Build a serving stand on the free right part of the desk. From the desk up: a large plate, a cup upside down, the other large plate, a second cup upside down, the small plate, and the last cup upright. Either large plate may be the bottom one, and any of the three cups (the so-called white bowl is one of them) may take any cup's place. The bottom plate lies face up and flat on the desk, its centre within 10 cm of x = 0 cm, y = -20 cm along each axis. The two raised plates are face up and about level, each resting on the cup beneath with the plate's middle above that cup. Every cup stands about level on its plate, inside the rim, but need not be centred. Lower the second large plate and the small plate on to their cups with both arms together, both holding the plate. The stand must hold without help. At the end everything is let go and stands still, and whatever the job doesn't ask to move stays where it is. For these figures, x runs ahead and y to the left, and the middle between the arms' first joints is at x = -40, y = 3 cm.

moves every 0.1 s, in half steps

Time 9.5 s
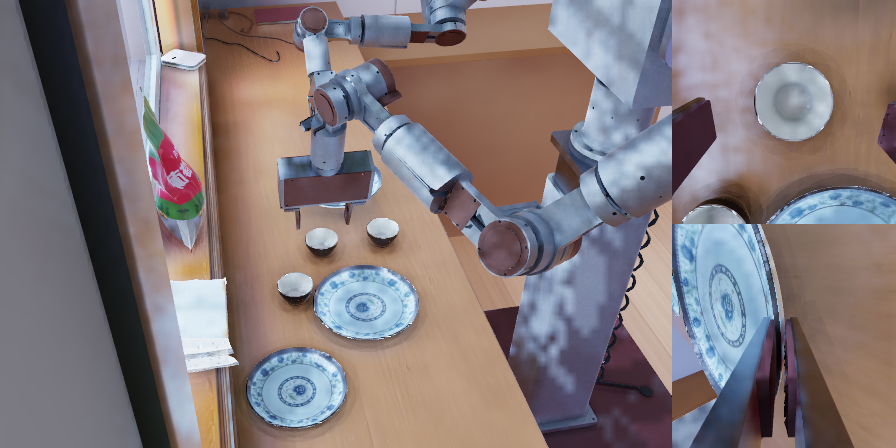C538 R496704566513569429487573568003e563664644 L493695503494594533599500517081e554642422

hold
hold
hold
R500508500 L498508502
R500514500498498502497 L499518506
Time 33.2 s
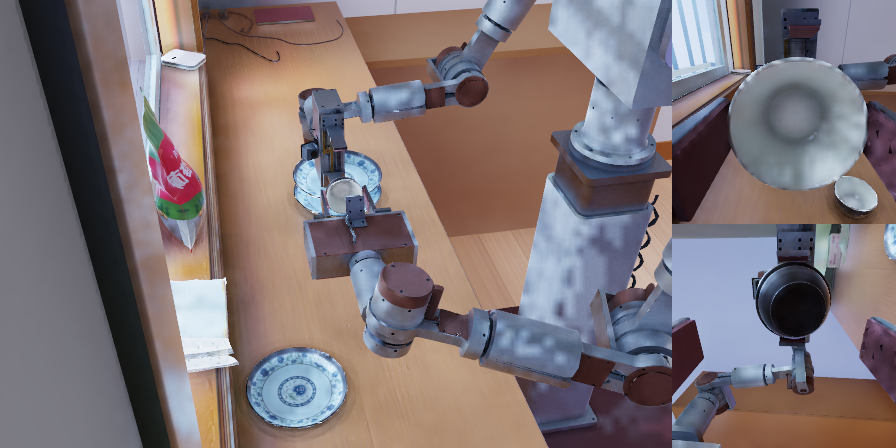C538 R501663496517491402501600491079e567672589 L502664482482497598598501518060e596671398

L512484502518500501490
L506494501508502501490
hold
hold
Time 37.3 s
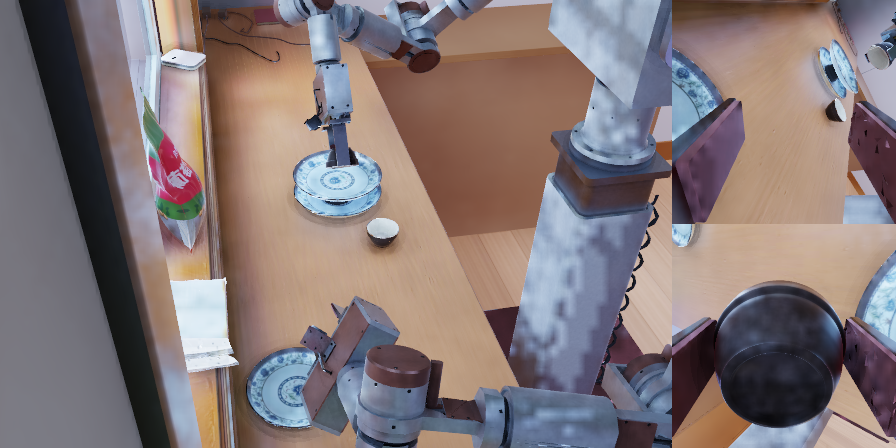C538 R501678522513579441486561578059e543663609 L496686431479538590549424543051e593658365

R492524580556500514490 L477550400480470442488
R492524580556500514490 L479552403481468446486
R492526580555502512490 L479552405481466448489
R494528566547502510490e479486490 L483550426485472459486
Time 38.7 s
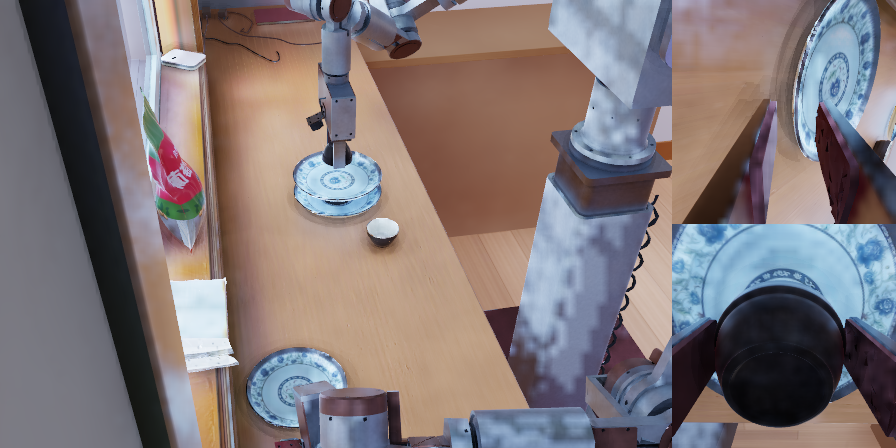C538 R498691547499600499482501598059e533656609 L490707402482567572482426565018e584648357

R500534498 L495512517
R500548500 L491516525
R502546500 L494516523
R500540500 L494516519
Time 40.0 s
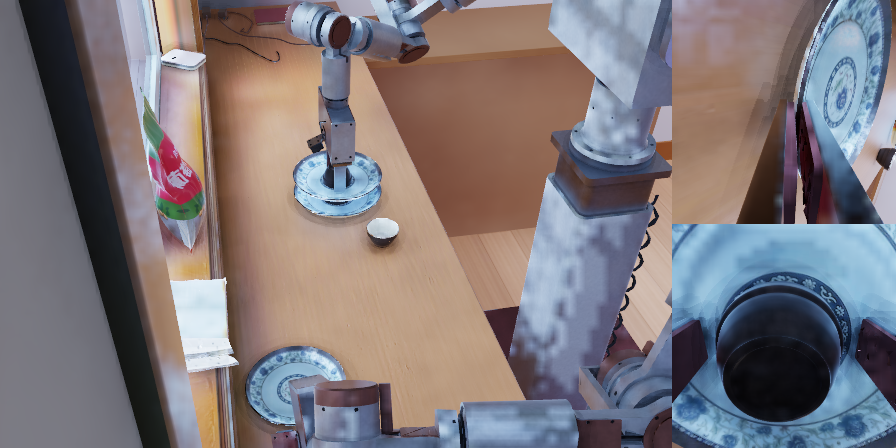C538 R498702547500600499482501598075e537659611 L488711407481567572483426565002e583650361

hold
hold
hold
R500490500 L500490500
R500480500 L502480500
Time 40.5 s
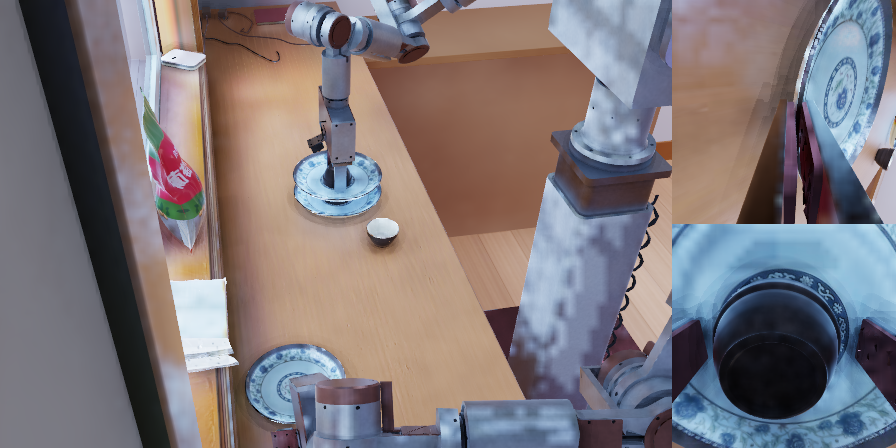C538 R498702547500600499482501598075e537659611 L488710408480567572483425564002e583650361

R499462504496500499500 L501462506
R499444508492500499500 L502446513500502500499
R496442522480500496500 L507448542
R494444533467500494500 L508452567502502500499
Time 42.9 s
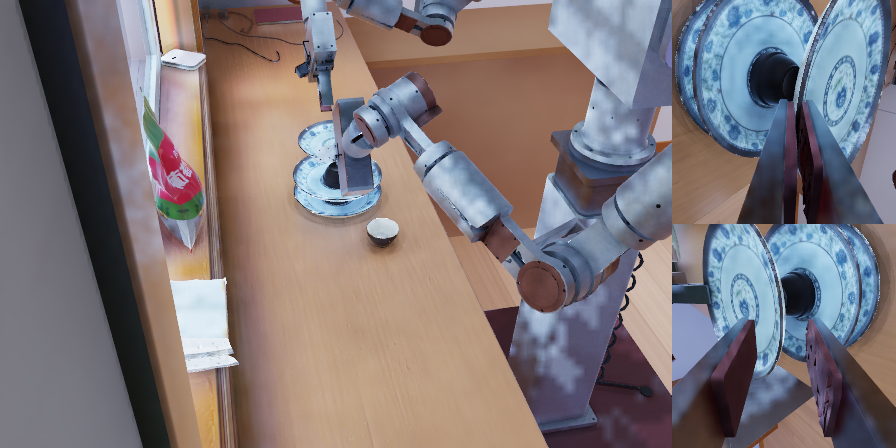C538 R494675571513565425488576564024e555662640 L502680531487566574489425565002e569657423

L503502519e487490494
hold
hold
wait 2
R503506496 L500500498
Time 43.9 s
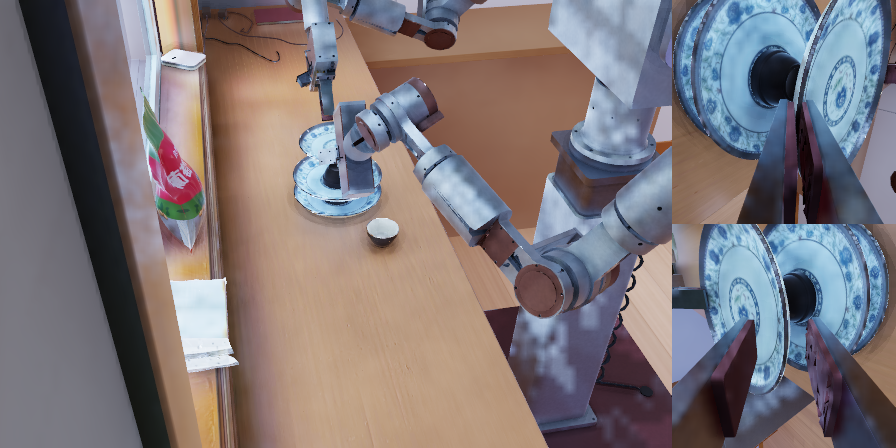C538 R495680567512565425488576564024e557664639 L502681531487566574490425565002e567656419

R507524475 L499500492500502502499
R505516485
R503506492
hold
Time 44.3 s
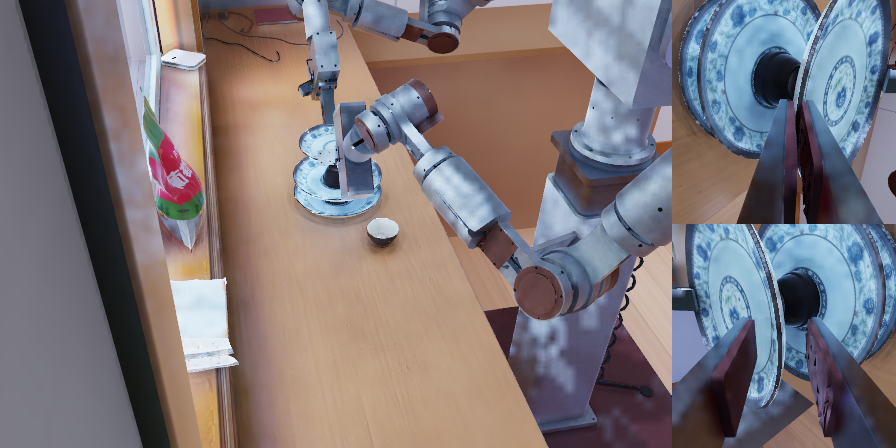C538 R496682564512565425488576564024e559665637 L502681530487566574490425565002e567656418

hold
R500502500500500498476
R500502500500500498476
R500500498500500500494
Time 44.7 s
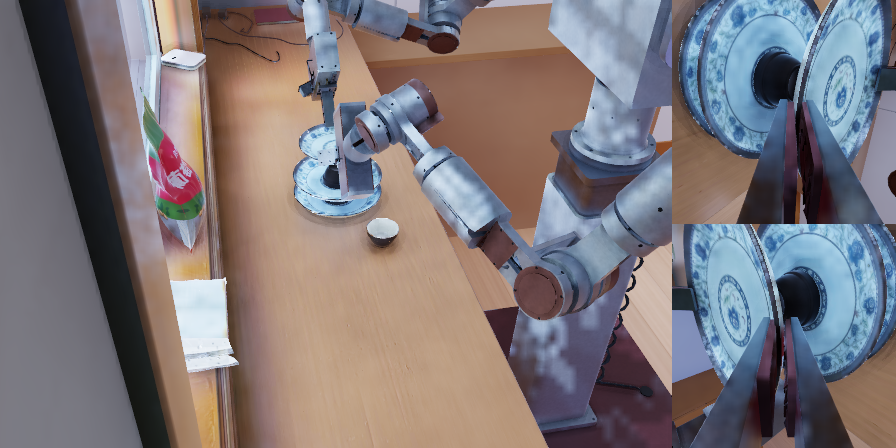C538 R496682564513565425488576564003e559665637 L502681530487566574490425565002e567656418

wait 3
R500506500 L500506500
R500510500 L500510500
R500520500 L500520500
R500530500 L500532500
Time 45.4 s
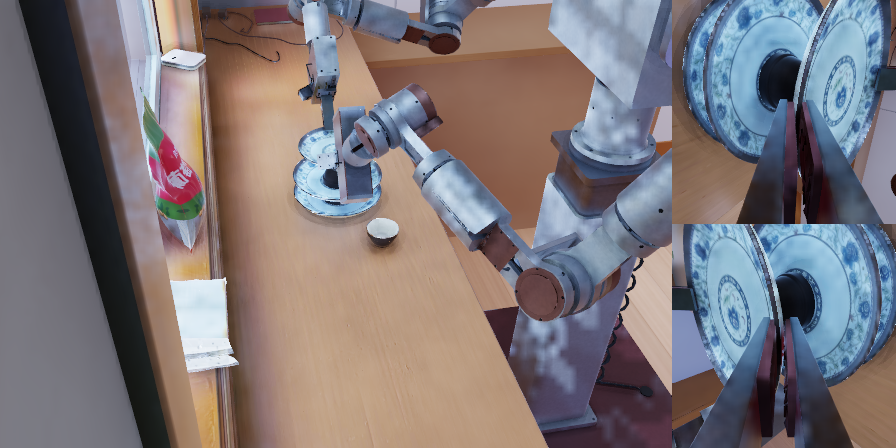C538 R495685564512565425488576564003e560666637 L502684530487566574491425565002e568656418

R500534500 L500534500
R500534500 L500534500
R502528500 L500528500
R502520498 L502520500
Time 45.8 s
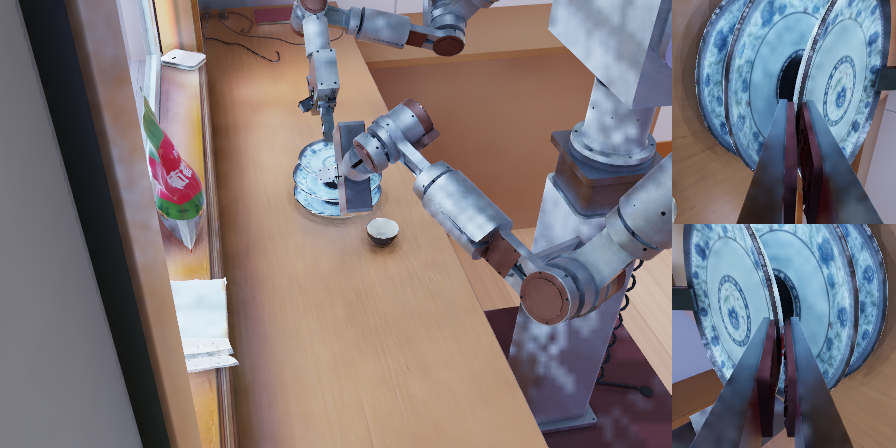C538 R495692564512565425488576564003e562667636 L502691530487566574491425565002e569658418

R500510500 L502512500
R500506500 L500506500
hold
hold
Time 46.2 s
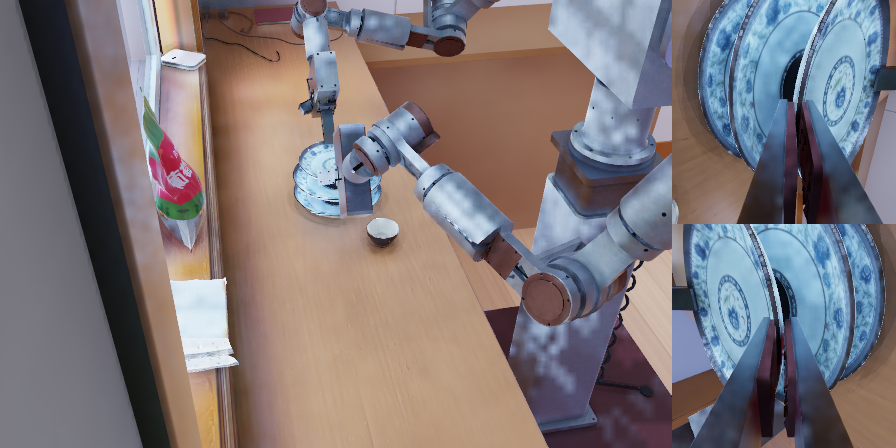C538 R495693564512565425488576564003e562667636 L502691530487565574491424565002e570658418

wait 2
R500500500500500500515 L500500500500500500517
R500500500500500500515 L500500500500500500517
R500500500500500500507 L500500500500498500507
hold
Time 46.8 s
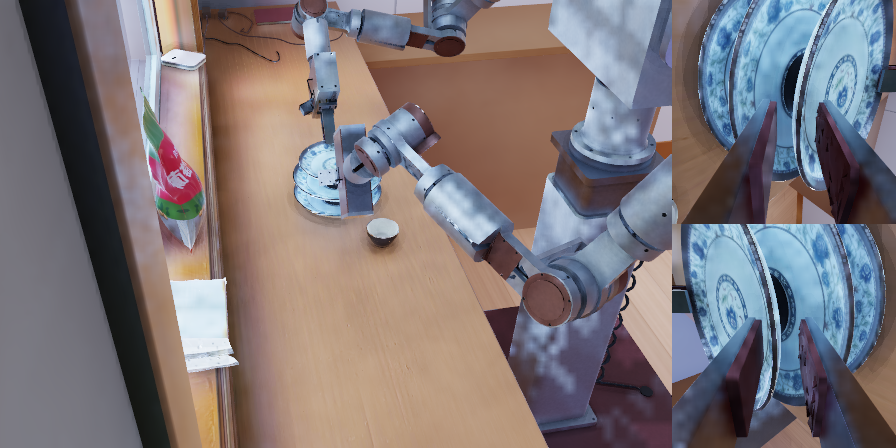C538 R496693564513565425488576564017e562667636 L502692530487565575491424565018e570658418

hold
hold
R499496506 L501496494
R498490510 L502492490
R496474524 L504480480
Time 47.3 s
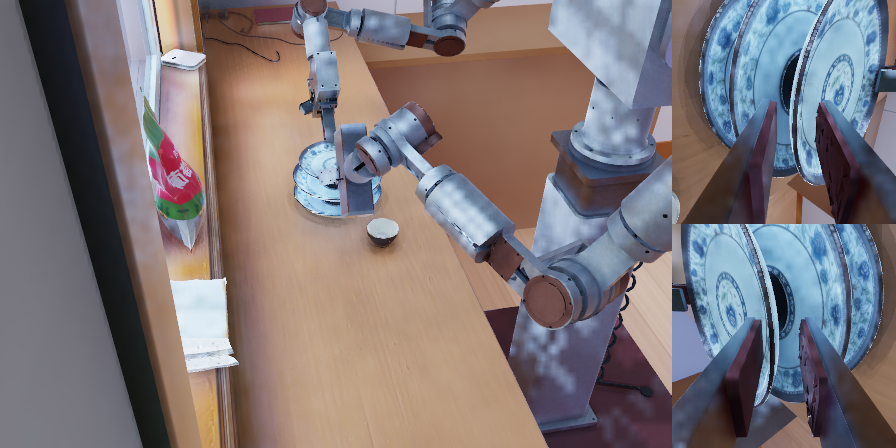C538 R496692565513565425488576564017e562666637 L502690529486565575491424564018e570658416

R493460537 L505470470
R491446541 L508462465499504504500
R491438541 L509456463499506508500
R493450529500500500532 L514470466500518522500
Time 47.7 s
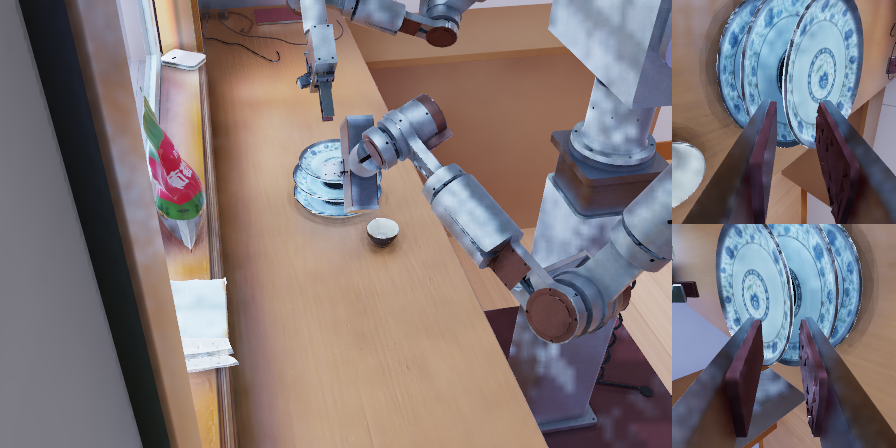C538 R494681573513565425488576564027e558663641 L504682522486564575499424565018e570659409

R496464520500500500532 L522488469500530536500
R498482510500500500513 L528516468497538550509e536524456
R500496502 L532538467497546560509e553532457
L536546468499548565515
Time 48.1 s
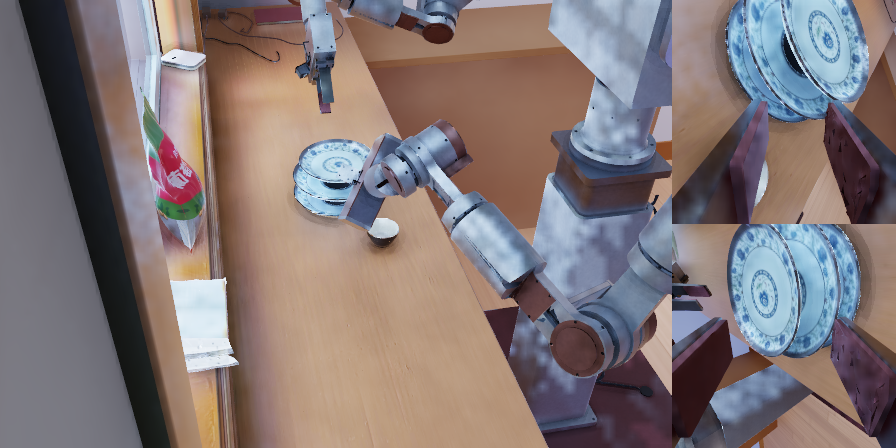C538 R494677575513565425488576564049e557662643 L510686515485560579550436558031e577662399

L535550464498548567512
L537550464496548568516e555524453
L535548466496546568513e563528467
L538544472500538559516
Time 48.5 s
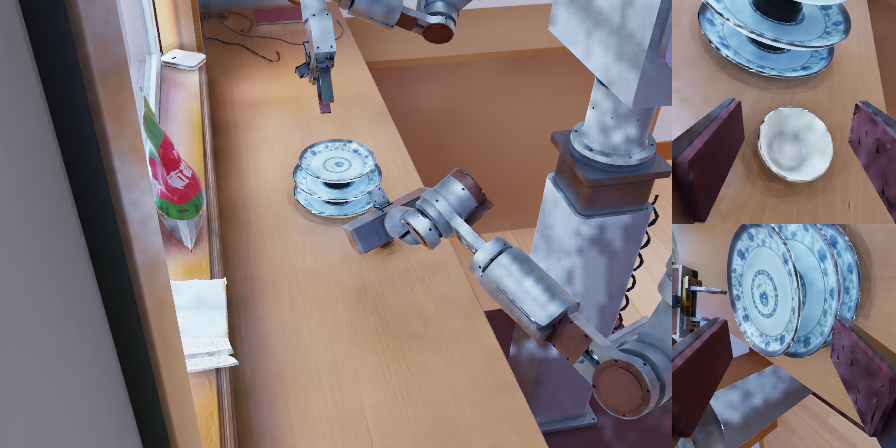C538 R494677575513565425488576564049e557662643 L518696508485553583592476532056e587666388

L529540473499532553512
L518526481498522536516e536514490
L510516488498512520513e538522513
L509508497501506508500
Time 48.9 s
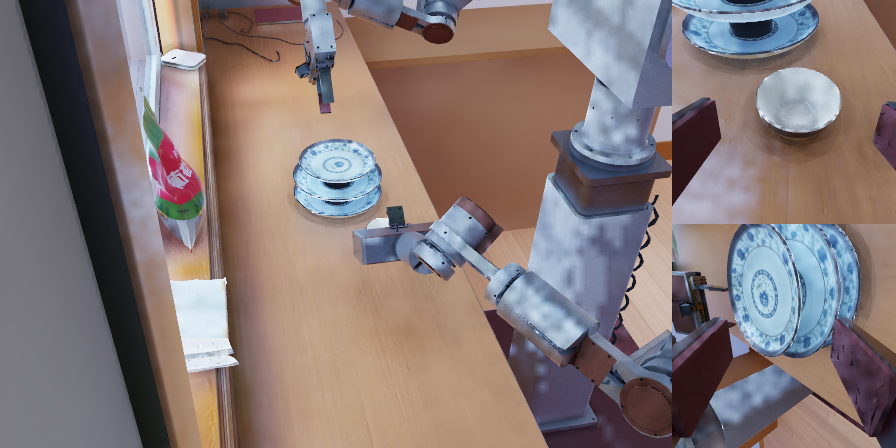C538 R494677575513565425488576564049e557662643 L521701504485551585598500518076e593668384

L504502499
hold
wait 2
L501504508
L499508518
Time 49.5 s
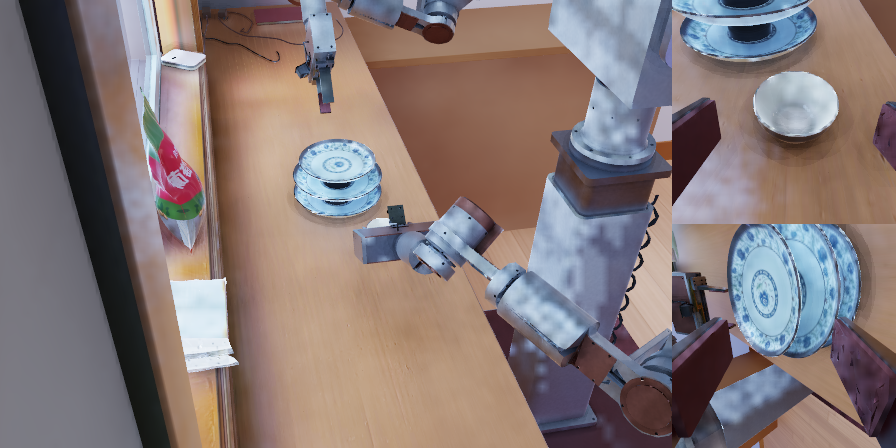C538 R494677575513565425488576564049e557662643 L522701505485550585599500517076e594669386

L494514531e512518549
L492518543e513520563
L496518544
L495516538
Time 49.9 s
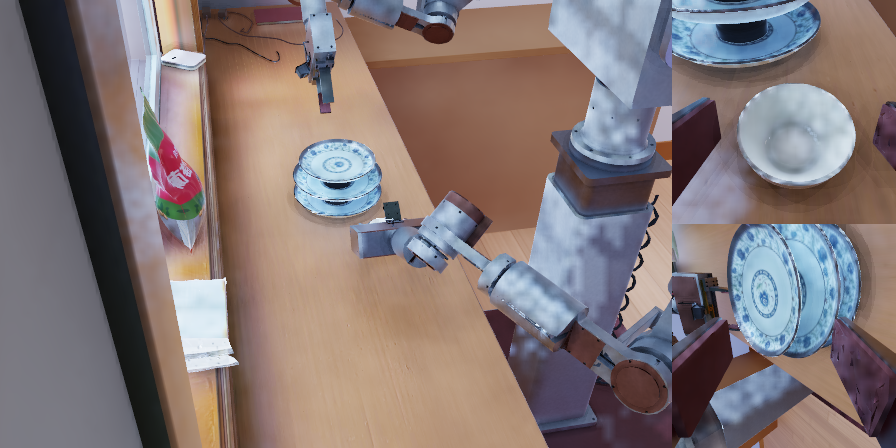C538 R494677575513565425488576564049e557662643 L520705513485550585599500517076e595671395

L496510524
L498504512e511508526
Le515508519
hold
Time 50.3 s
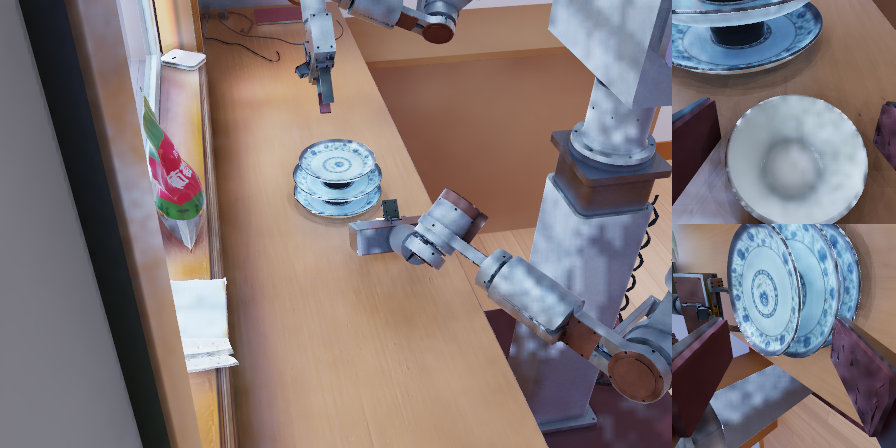C538 R494677575513565425488576564049e557662643 L520706516485550586599500517076e595672400

hold
hold
L498500500500500500464
L498498500500500500464
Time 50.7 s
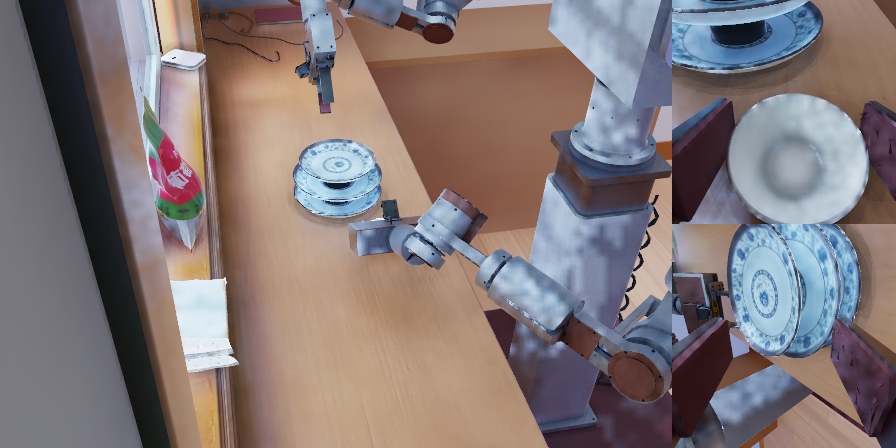C538 R494677575513565425488576564049e557662643 L520706516485550586599500517060e595672400

L500498500500500500481
L500500500500500500481
L500500500500500500481
L500490498
L500480500
L497456506
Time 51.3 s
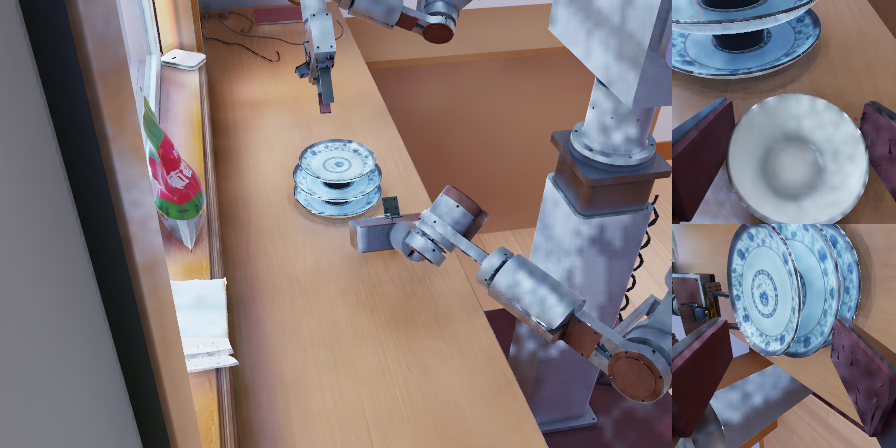C538 R494677575513565425488576564049e557662643 L520703516485550585598499517060e595672401

L494434511e494500521
L483416525e479494537
L477402539
L465412557
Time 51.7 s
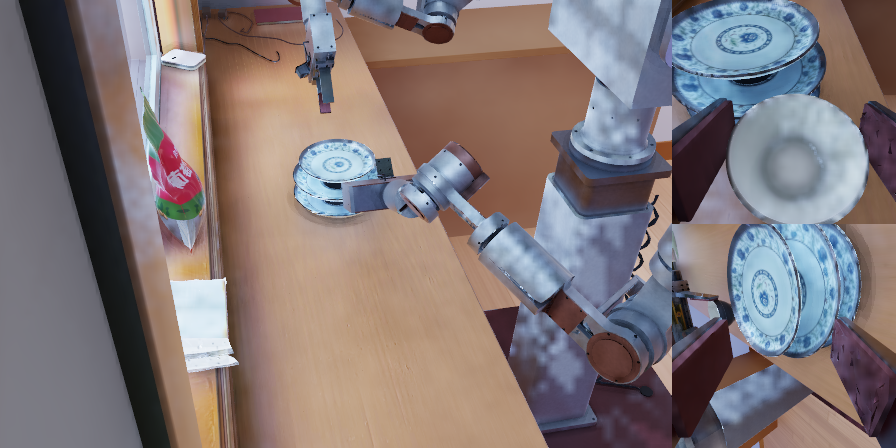C538 R494677575513565425488576564049e557662643 L516685522485550585598499518060e588670408

L457430571
L446456586
L440476597
L445492590
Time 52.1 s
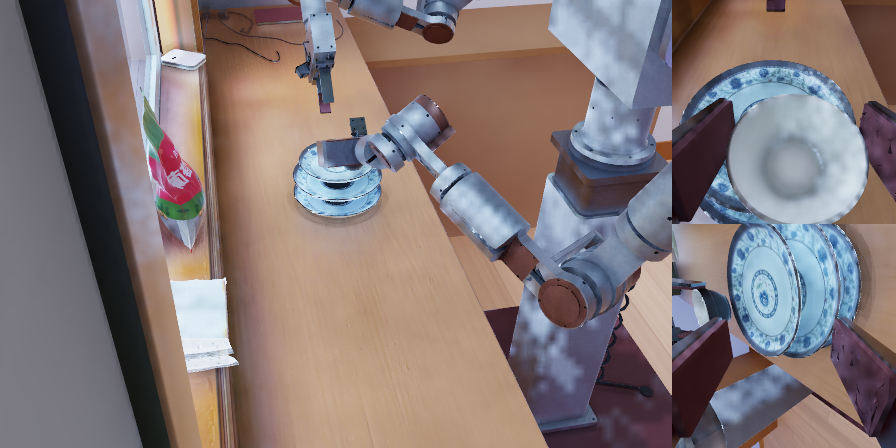C538 R494677575513565425488576564049e557662643 L505678540485550585599499517060e576662423

L451502581e443450547
L468508555e454460520
L480508531
L489498514
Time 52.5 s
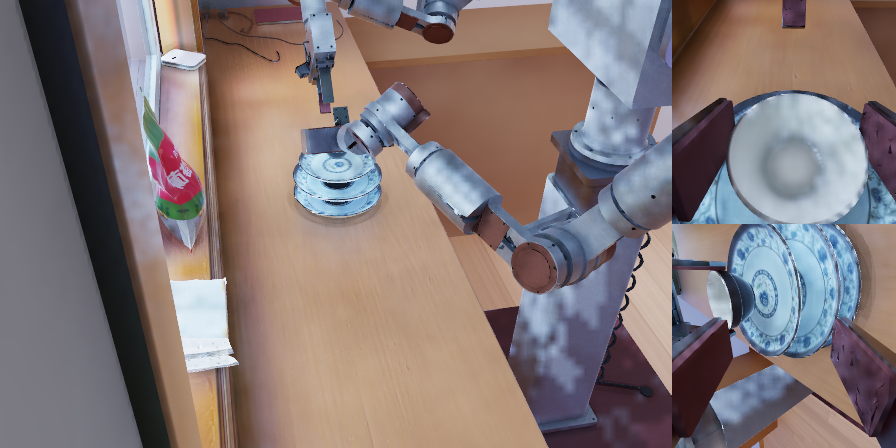C538 R494677575513565425488576564049e557662643 L499680551485551585599500517060e568655429

L497500504
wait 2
L500502498
L501508496
L501516494
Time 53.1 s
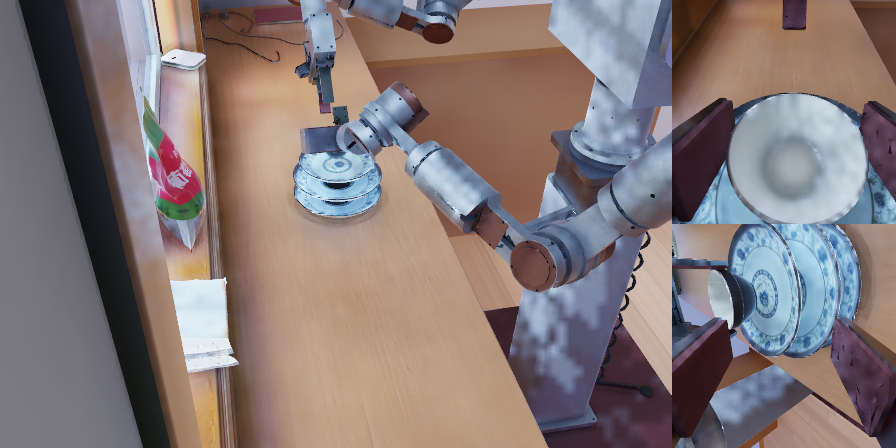C538 R494677575513565425488576564049e557662643 L499680551485550585599500517060e568654429

L501520494e497502483
L501518494e495500483
L501520494
L500512498
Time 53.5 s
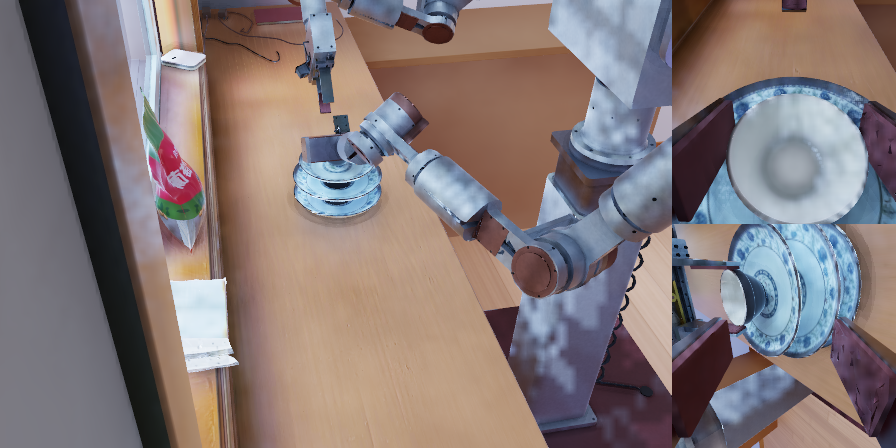C538 R494677575513565425488576564049e557662643 L499684550485550585599500517060e568655427

L500506500
hold
hold
hold
hold
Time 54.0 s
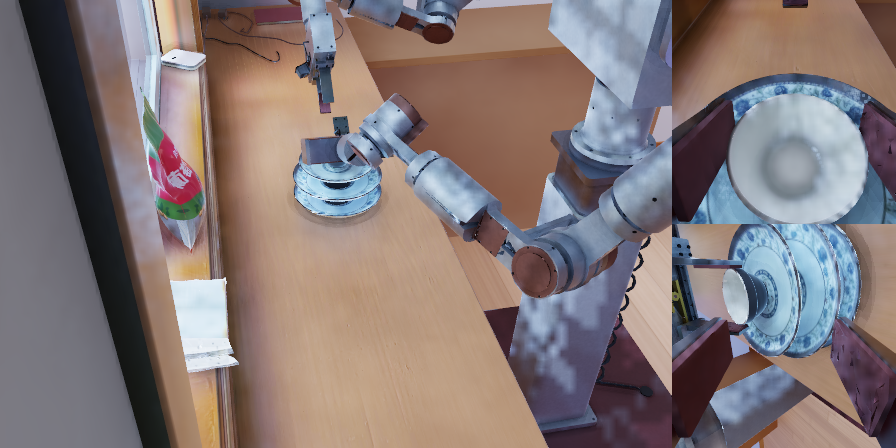C538 R494677575513565425488576564049e557662643 L499684550485550585599500517060e568655427

L500500500500500500520
L500500500500500500520
L500500500500500500509
hold
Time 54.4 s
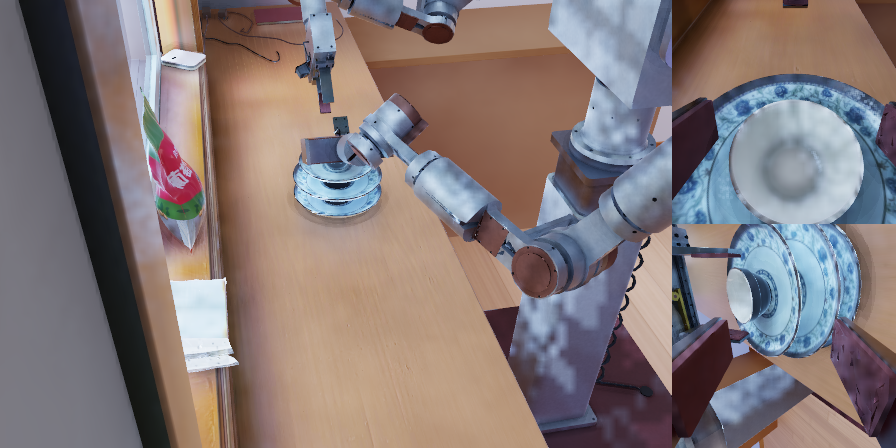C538 R494677575513565425488576564049e557662643 L499684550485550585599500517079e568655427

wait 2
L501494494
L502490488
L505478474
L507468463
